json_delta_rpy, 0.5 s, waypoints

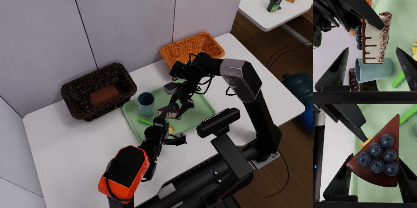R 283 -35 98, -25 72 -65, 95 3 -33, 60. L 270 19 114, 62 -75 -24, -29 7 -96, 76. Camera -119 271 970, 46 -25 -85, -48 -88 0

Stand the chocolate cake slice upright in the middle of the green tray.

{"right": {"position": {"x": 33.4, "y": -20.4, "z": -41.6}, "rotation": {"roll": -3.5, "pitch": -15.7, "yaw": -0.5}, "grip": 0.24}, "left": {"position": {"x": 27.6, "y": 16.7, "z": 6.4}, "rotation": {"roll": -7.3, "pitch": 17.1, "yaw": 2.4}, "grip": 1.00}}
